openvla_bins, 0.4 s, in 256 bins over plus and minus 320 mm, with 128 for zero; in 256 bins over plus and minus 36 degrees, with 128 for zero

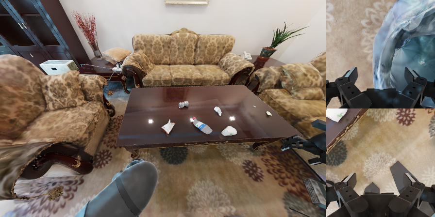R 613 214 436, 0 69 72, 77 46 -44, 85. L -276 634 788, -1 69 72, 46 -64 62, 85. Camera 1285, 1 -69 -72

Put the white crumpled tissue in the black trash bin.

128 128 128 128 128 128 255 128 128 129 128 128 128 210
